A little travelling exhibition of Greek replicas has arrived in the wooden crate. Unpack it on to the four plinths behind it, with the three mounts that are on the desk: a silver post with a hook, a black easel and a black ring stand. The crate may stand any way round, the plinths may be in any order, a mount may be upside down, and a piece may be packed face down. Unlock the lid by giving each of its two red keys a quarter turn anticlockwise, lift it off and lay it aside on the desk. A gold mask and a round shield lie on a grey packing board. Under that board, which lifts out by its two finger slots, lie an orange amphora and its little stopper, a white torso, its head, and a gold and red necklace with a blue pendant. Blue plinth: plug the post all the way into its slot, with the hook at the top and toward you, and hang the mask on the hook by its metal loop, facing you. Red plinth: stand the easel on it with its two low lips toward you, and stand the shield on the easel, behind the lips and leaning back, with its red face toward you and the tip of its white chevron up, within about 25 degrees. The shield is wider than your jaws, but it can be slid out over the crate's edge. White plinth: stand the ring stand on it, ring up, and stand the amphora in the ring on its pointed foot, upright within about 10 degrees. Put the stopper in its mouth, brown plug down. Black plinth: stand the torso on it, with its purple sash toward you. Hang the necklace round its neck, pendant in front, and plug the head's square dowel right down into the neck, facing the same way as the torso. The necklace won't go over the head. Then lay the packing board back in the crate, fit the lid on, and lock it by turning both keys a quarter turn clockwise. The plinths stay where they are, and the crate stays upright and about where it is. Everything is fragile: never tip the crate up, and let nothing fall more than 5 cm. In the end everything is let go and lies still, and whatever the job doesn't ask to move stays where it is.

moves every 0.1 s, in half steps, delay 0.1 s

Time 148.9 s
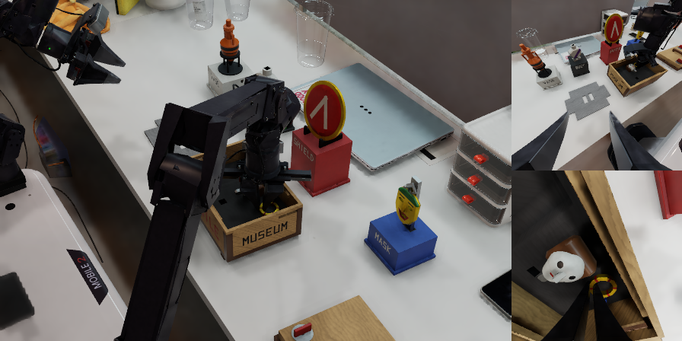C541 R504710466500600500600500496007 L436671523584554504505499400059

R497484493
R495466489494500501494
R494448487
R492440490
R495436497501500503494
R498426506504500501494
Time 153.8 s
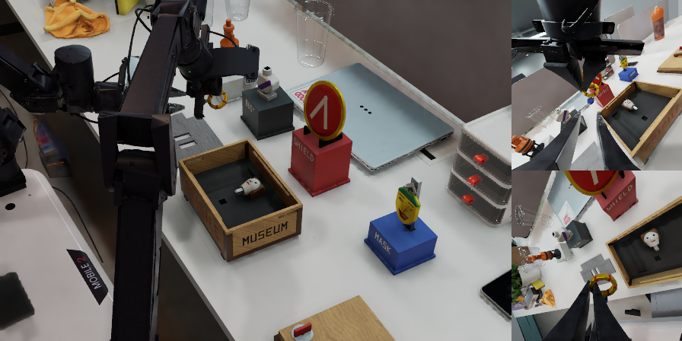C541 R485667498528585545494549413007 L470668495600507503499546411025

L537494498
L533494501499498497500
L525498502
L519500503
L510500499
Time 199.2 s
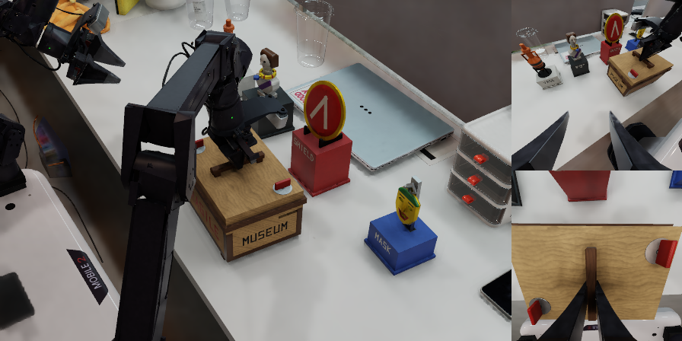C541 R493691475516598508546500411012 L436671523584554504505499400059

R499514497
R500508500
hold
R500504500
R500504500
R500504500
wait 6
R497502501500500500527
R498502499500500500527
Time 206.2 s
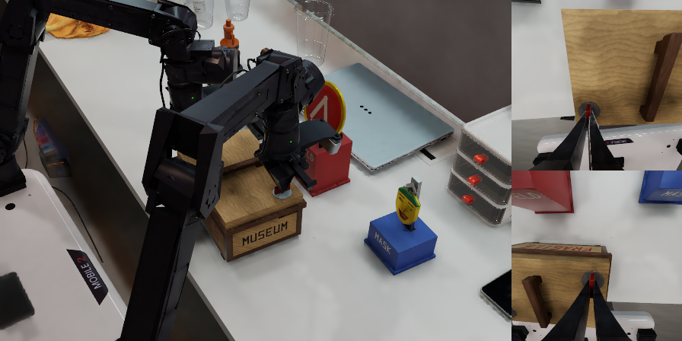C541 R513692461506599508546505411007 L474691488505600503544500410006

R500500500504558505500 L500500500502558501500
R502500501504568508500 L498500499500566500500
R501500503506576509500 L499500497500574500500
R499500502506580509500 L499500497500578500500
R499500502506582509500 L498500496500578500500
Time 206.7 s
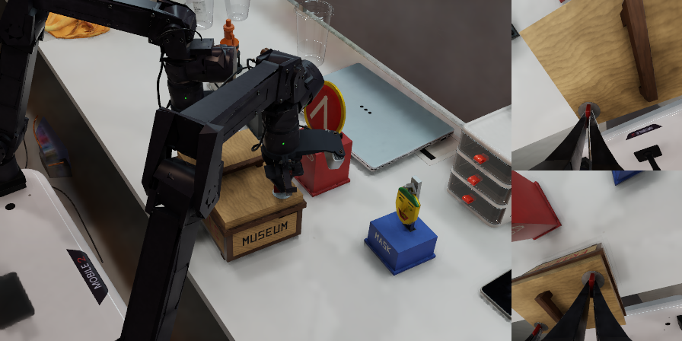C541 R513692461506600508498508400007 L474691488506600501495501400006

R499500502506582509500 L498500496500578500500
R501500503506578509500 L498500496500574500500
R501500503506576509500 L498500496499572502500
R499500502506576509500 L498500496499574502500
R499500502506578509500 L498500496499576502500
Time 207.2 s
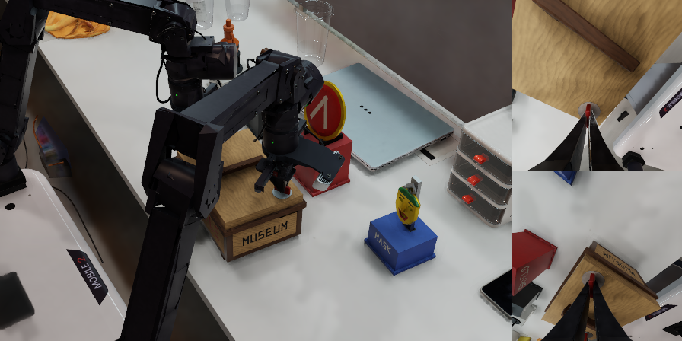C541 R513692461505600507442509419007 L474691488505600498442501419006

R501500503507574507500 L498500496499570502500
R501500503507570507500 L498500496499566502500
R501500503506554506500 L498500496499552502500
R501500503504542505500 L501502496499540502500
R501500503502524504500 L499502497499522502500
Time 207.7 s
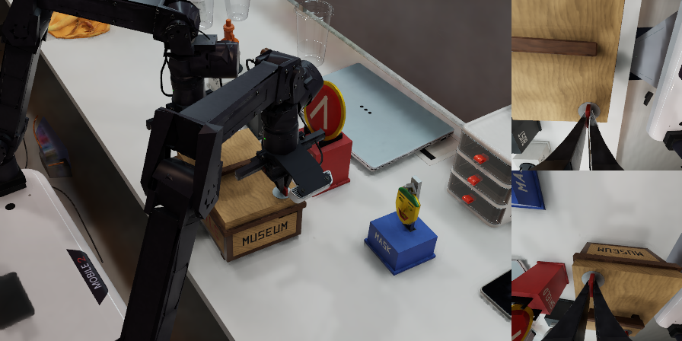C541 R512692461505600508412508453007 L474691488503600496412501452006

R499500502502512501500 L499500497497510501500
R499500502502506501500
L498500496
R501500503502504501519 L496500495497502501521
R501500503502504501519 L497500493497502501521
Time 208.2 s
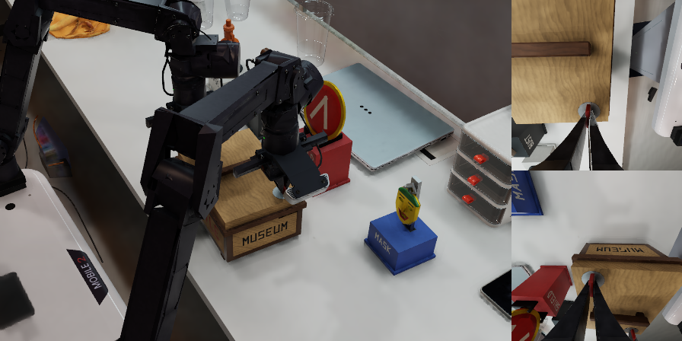C541 R512692462505599509410508457013 L474691488503600496410501456014

R500500500500502500512 L499500494497500501512
L501498496
L501498496
L502500497
hold
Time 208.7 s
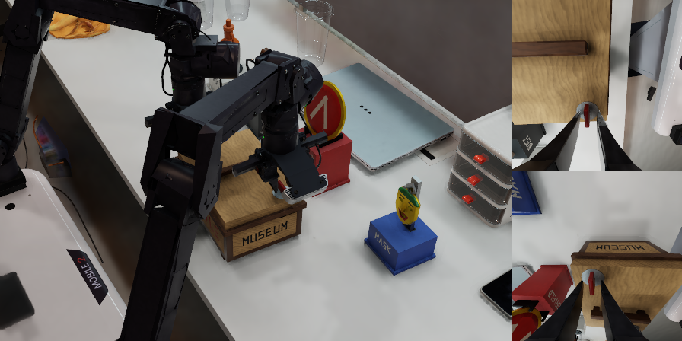C541 R512692462505599509410508458025 L473691488502600495410500456026

R501474496 L500474500
R497450493 L499448502
R497462493 L496462502
R497490493 L493490503
R499504494 L494502501
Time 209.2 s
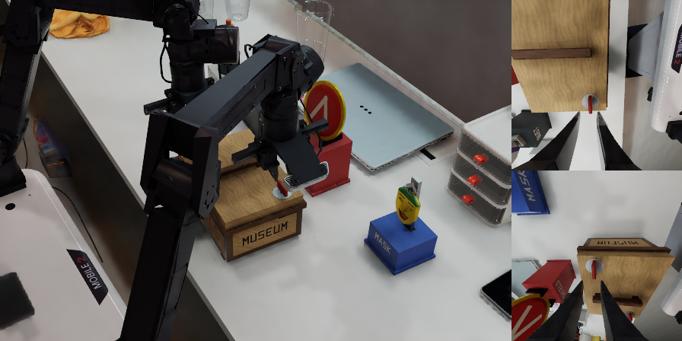C541 R512685461505599510410509458025 L474684488504600495410501456026

hold
R501504498
hold
hold
hold
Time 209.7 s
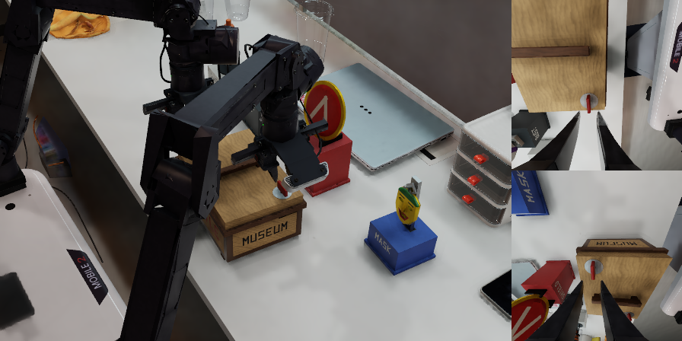C541 R512685461505599509410508458025 L473684488503600495410500456026

hold
R503486485497478483500 L497484508489482483500
R507468471495454468500 L494466516479464467500
R503452459497440457500 L475452534472452455511
R501450452498438456500 L460452545472448452511
R497458447496438456509 L443462553471446454516
R497464447496436456509 L441468557471446454511
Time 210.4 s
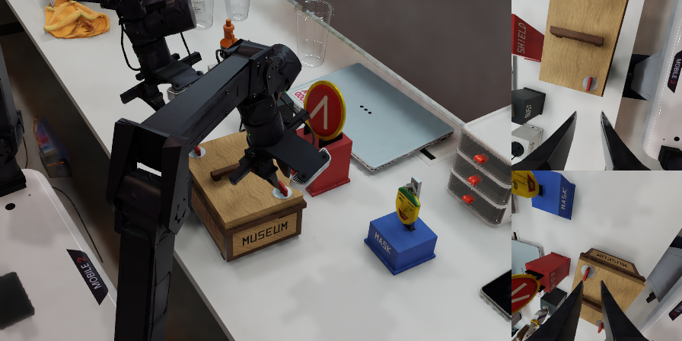C541 R511678449528595512439527426029 L463677497535592483434512426041

R494470443496436456512 L437474559469448456515
R496472442496436456508 L437476562471450454511
R496478442496436456511 L438478564472450455509
R494482441494434458508 L441480564472450455500
R493486442494434458511 L448484559476452460500
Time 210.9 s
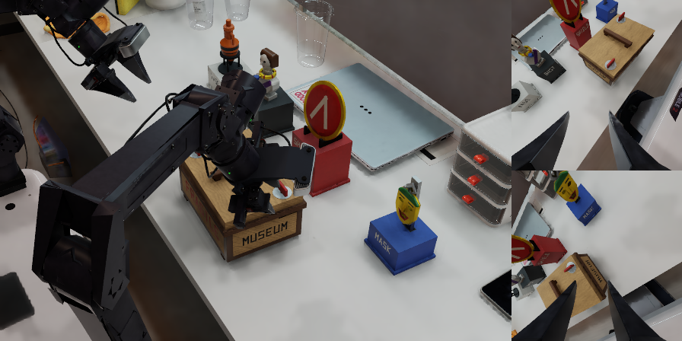C541 R508674432547584527492535406047 L444673513571570489477508403059

R489490447496432456508 L455488554481456463500
R485492454497430457509 L468490541486466471500
R484492458497428457506 L477492531490476479500
R487492462497430457500 L492492516496488488500
R487492465500432457500 L501494506500496493500
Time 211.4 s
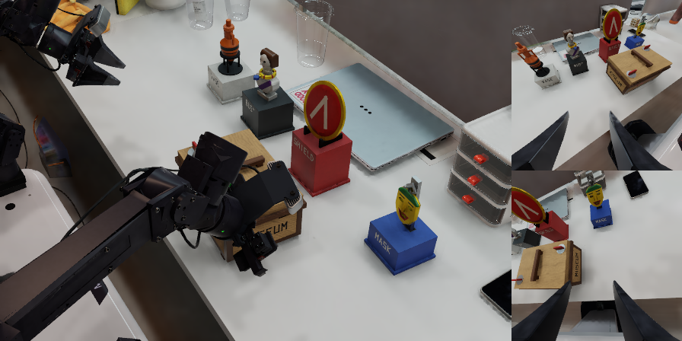C541 R505674416552569550548525416059 L436672523583555504505499400059

R489490473501438460500 L504496501
R487488479501442460500 L504496501
R493486481498450463500 L503496502
R496488481499456466500 L503496502
R500490486501466474500
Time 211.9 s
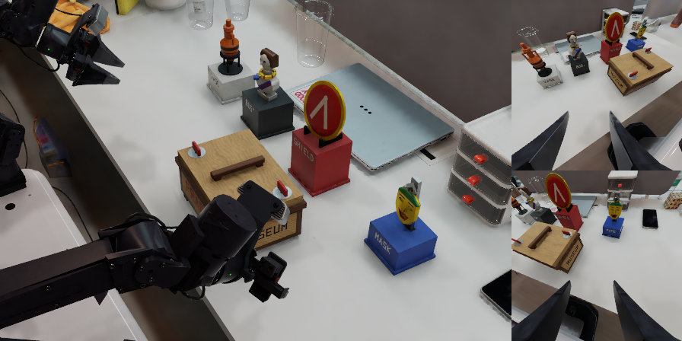C541 R505673407548557566578507438059 L436671523584554504505499400059

R499490490501474481500
R498492499501482488500
R497490505503488492500
R499488509504492493500
R500488507503494495500
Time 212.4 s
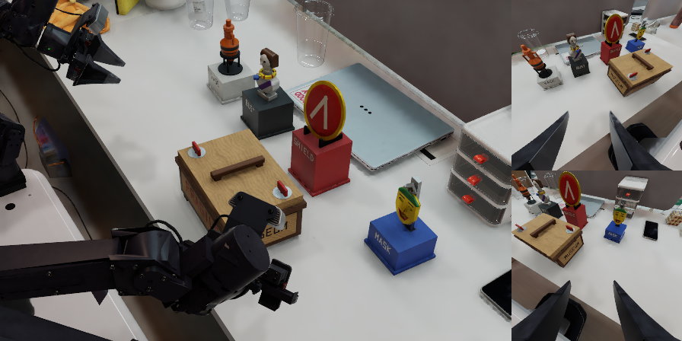C541 R505673405545555570584501445059 L436671523584553504505499400059

R500488507503494495500
R500488507505496496500
R501490506
R501494503
hold
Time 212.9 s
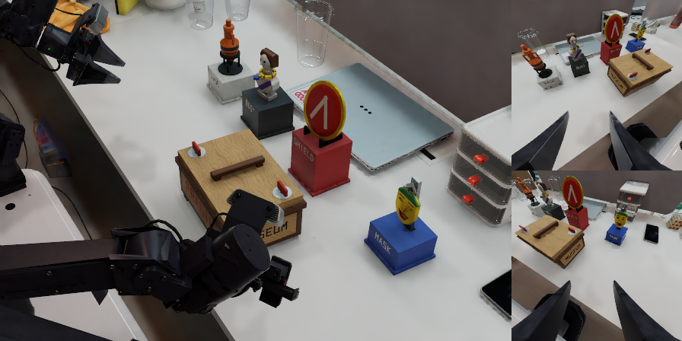C541 R505672406545553572585500447059 L436671523584553504505499400059

hold
hold
hold
hold
hold
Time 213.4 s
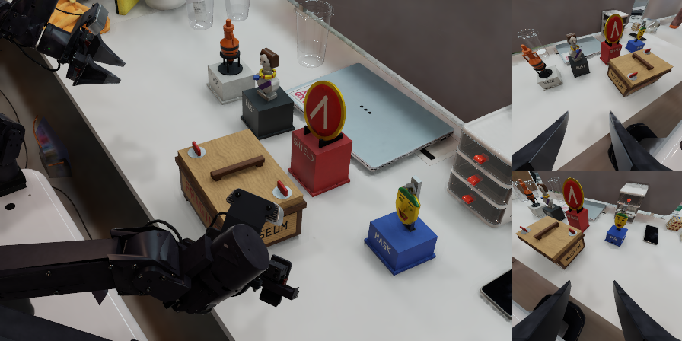C541 R505672406545553572585500447059 L436671523584553504505499400059

hold
hold
hold
hold
hold
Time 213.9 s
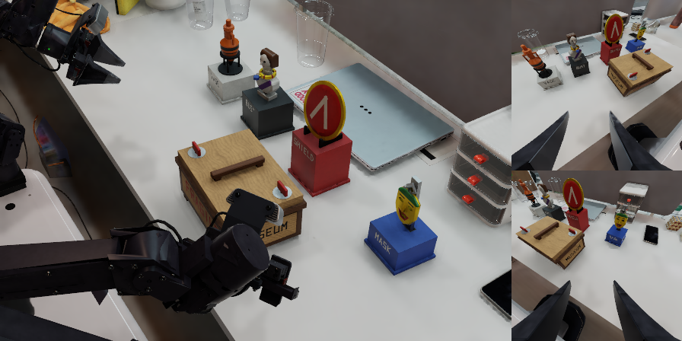C541 R505672406545553572585500447059 L436671523584553504505499400059

hold
hold
hold
hold
hold
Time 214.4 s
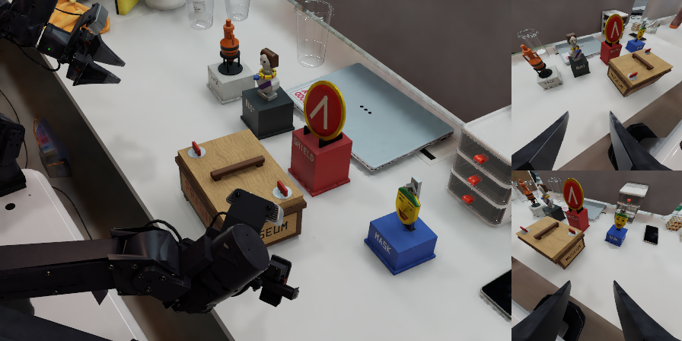C541 R505672406545553572585500447059 L436671523584553504505499400059

done
